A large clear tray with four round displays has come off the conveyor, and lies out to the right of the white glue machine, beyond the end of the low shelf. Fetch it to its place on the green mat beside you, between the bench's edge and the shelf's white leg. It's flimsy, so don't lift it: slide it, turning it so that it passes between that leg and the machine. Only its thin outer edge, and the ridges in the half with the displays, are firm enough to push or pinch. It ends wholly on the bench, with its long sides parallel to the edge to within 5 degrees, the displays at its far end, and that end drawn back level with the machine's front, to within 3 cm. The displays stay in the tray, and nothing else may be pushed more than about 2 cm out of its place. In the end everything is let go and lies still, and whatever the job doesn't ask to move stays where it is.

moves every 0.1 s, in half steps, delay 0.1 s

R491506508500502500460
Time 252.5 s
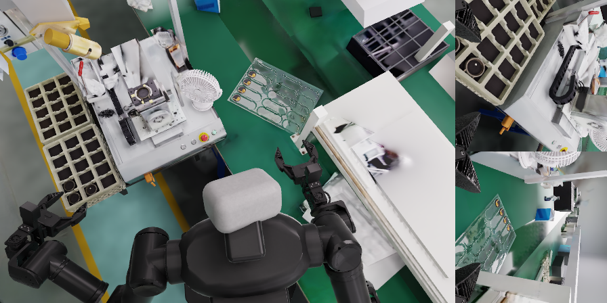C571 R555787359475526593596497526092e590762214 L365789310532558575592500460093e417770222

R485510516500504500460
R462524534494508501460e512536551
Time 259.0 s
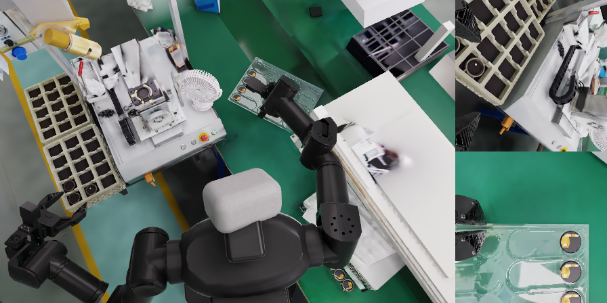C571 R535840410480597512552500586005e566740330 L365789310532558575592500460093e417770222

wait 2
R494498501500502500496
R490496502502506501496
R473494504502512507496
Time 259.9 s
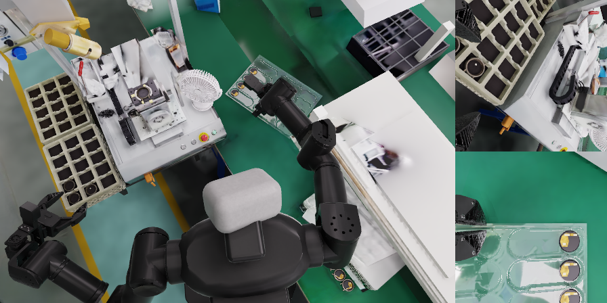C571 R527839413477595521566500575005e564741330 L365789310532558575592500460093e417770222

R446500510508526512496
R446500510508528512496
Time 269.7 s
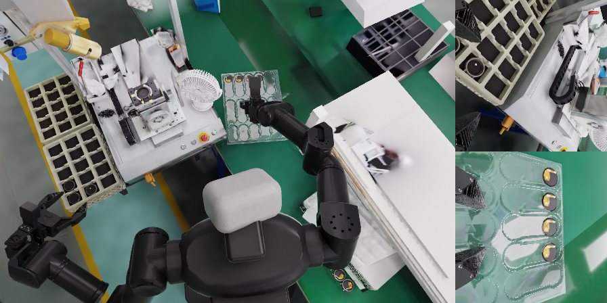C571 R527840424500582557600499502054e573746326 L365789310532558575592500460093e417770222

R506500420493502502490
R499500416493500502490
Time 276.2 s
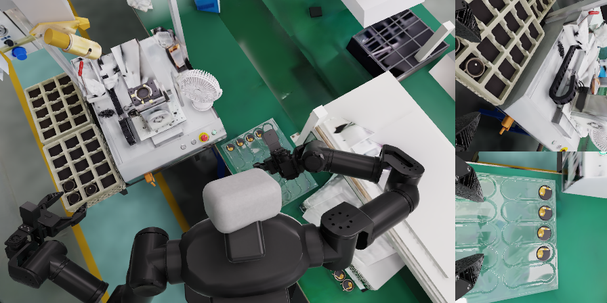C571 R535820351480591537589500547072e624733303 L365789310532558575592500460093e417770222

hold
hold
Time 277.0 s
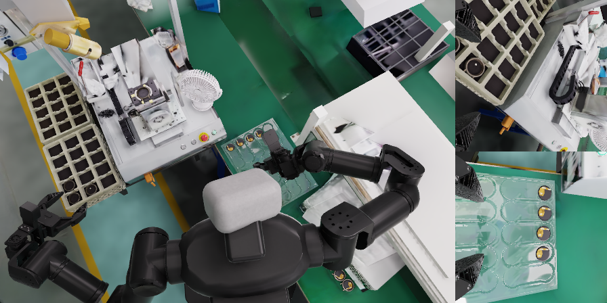C571 R535820351480591537588500547072e624732303 L365789310532558575592500460093e417770222

hold
hold
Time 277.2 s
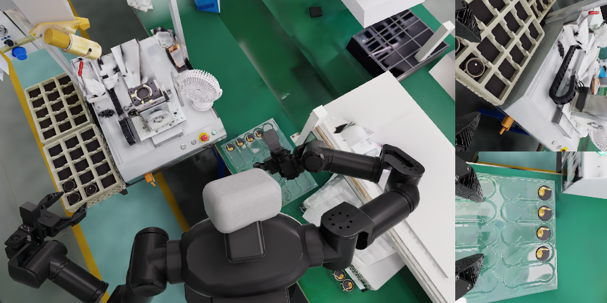C571 R535820351480591537588500547072e624732303 L365789310532558575592500460093e417770222

done
